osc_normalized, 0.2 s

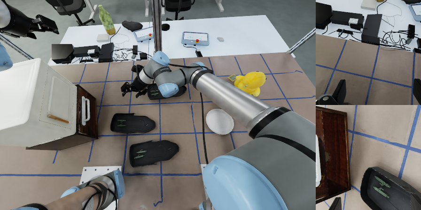R 511 171 216, -17 65 -74, 19 -72 -67, 87. L 645 439 527, 66 16 -74, 23 -97 0, 88. Camera 181 -22 798, 41 4 -91, -2 -100 -5

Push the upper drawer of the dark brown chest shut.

[0.037, -0.334, 0.077, -0.111, -0.027, -0.001, -1.00, 0.000, 0.000, 0.000, 0.000, 0.000, 0.000, -1.00]
